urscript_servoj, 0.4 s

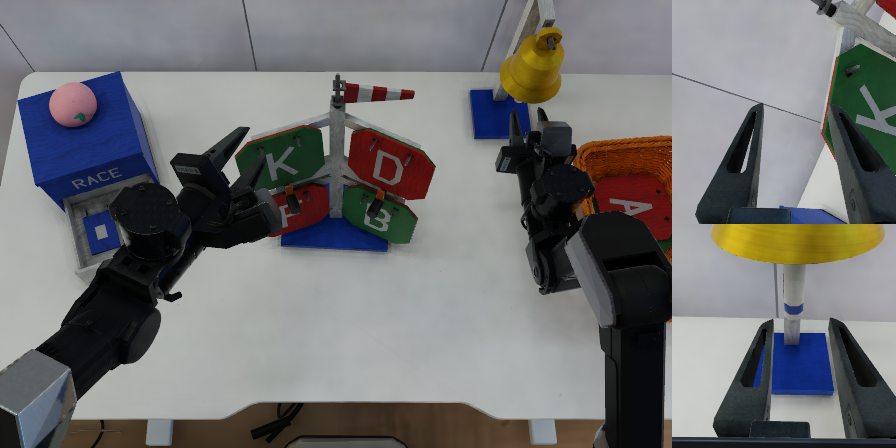R joints 9 142 -55 -81 -7 1, 561 -270 134, 100 2 -8, 2 -100 0, 36. L joints -25 97 -56 -30 -5 59, 408 121 330, 85 -49 -19, -40 -37 -84, 43. Camera 39 25 1035, 36 0 -93, -1 -100 0
servoj([0.1527, 2.4820, -0.9556, -1.4222, -0.1234, 0.0172]) # right
rq_move(160) # right
servoj([-0.4436, 1.6983, -0.9812, -0.5192, -0.0905, 1.0231]) # left
rq_move(143) # left

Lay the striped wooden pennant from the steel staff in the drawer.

servoj([0.1613, 2.4754, -0.9393, -1.4423, -0.1297, 0.0179]) # right
servoj([-0.6071, 1.9680, -1.2691, -0.5368, -0.0042, 1.3861]) # left
rq_move(140) # left
